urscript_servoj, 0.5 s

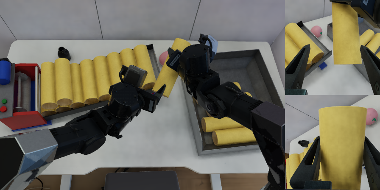R joints 32 108 -71 -8 -17 51, 437 -121 278, 88 18 -44, -13 -79 -59, 54. L joints -53 108 -65 -25 18 -13, 338 -35 284, 79 -52 -31, -52 -85 9, 77. Camera -7 3 863, 47 -2 -88, -2 -100 1
servoj([0.5506, 1.8831, -1.2429, -0.1381, -0.2922, 0.8960]) # right
rq_move(114) # right
servoj([-0.9216, 1.8904, -1.1306, -0.4296, 0.3123, -0.2229]) # left
rq_move(53) # left

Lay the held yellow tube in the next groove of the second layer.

servoj([0.6005, 1.8925, -1.2090, -0.2127, -0.3830, 0.9770]) # right
rq_move(146) # right
servoj([-0.9153, 1.9054, -1.0761, -0.5402, 0.2551, -0.1970]) # left
rq_move(49) # left
